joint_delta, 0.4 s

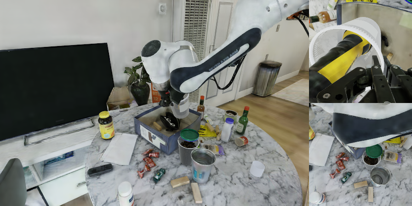R joints 1 36 19 -90 -54 114 38, 705 68 258, 18 -56 -81, -5 82 -57, 10. Camera 267 607 601, 65 -62 -45, -70 -71 -2

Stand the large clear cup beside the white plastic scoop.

R452389505334494593505499
